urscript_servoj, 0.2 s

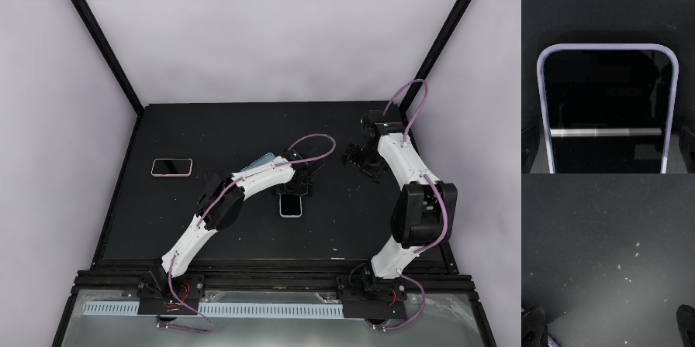R joints 2 98 80 -63 0 37, 346 -296 125, 16 1 -99, -57 -81 -10, 93. L joints -53 140 119 -63 -8 -52, 321 -76 19, 18 0 -98, -1 -100 0, 93. Camera -156 -1 940, 52 3 -86, 1 -100 -3
servoj([0.0331, 1.7053, 1.3934, -1.0960, -0.0044, 0.6455]) # right
rq_move(1) # right
servoj([-0.9202, 2.4470, 2.0822, -1.1011, -0.1403, -0.9047]) # left
rq_move(2) # left

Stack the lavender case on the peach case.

rq_move(11) # left
